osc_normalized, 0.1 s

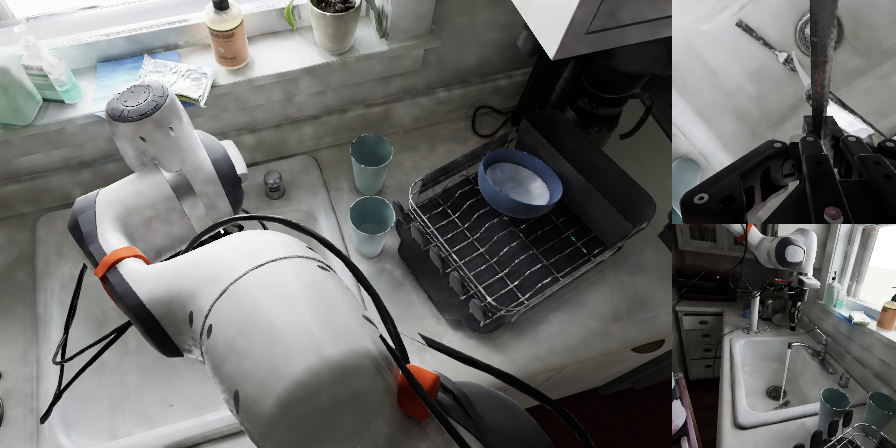R 486 -23 238, -1 -3 -100, 79 62 -3, 11. Camera 53 27 993, 41 -27 -87, -55 -83 0

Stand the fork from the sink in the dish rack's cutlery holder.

[-0.065, -0.138, 0.003, -0.033, -0.018, -0.053, 1.00]
